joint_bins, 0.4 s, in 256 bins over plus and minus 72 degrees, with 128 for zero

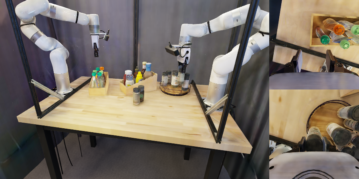R joints -16 -48 -11 20 -10 67 -40, 113 -325 194, 0 1 -100, 94 34 0, 42. L joints 17 -42 24 36 16 75 14, 214 345 257, 0 0 -100, -95 -31 0, 49. Camera -1010 -186 502, 91 16 -39, 17 -98 0

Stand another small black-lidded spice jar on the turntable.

127 137 126 119 125 110 128 0 128 128 128 128 128 128 128 141
